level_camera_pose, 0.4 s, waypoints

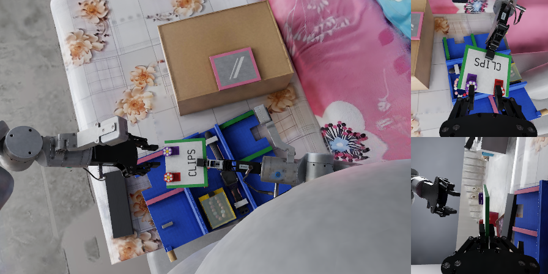R -7 855 174, -98 17 13, 19 97 18, 5. L -115 801 177, 83 55 8, 15 -9 -98, 31. Camera 1026, 0 96 26, 100 0 0
R498714293402517513519597518005 L471700294583555508515491402031

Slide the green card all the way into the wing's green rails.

R501705293400503501503586552000 L471694286595524522527476407030
